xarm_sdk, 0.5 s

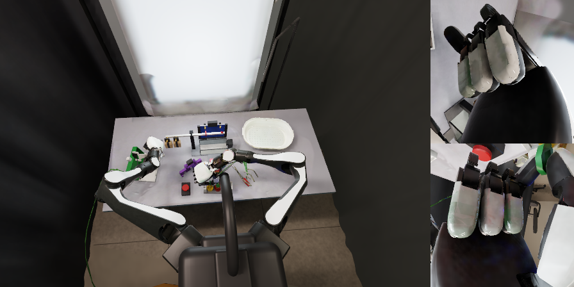R 263 39 89, -50 -17 -85, -3 -98 22, 5, tips 33 83 69, 37 56 73, 25 72 2, 41 69 -11, 56 66 -23. L 463 371 64, 1 2 -100, 99 -11 1, 41, tips 28 -107 75, 31 -44 82, 11 -76 7, 25 -76 -5, 40 -76 -18. Camera -139 41 1219, 50 -3 -87, -5 -100 1
right.set_servo_cartesian([263.3, 38.7, 89.2, 165.8, 28.9, -8.9])
right.set_gripper_position(49)
right.move_thumb(32.8, 83.4, 69.4)
right.move_index(36.9, 55.6, 73.3)
right.move_middle(25.0, 71.7, 1.7)
right.move_ring(40.6, 68.7, -10.6)
right.move_little(56.1, 65.7, -22.8)
left.set_servo_cartesian([462.7, 370.9, 63.8, 179.7, -1.0, 83.8])
left.set_gripper_position(369)
left.move_thumb(28.0, -107.2, 74.6)
left.move_index(31.4, -43.7, 82.1)
left.move_middle(10.8, -76.3, 7.1)
left.move_ring(25.3, -76.4, -5.0)
left.move_little(40.5, -76.1, -17.8)

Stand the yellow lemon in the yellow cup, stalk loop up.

right.set_servo_cartesian([260.1, 43.0, 74.6, 167.7, 26.4, -9.3])
right.set_gripper_position(0)
right.move_thumb(32.8, 83.5, 69.4)
right.move_index(36.9, 55.5, 73.4)
left.set_servo_cartesian([463.7, 375.5, 33.0, 179.6, -1.8, 85.8])
left.set_gripper_position(424)
left.move_thumb(28.0, -106.9, 74.5)
left.move_index(31.4, -44.3, 81.9)
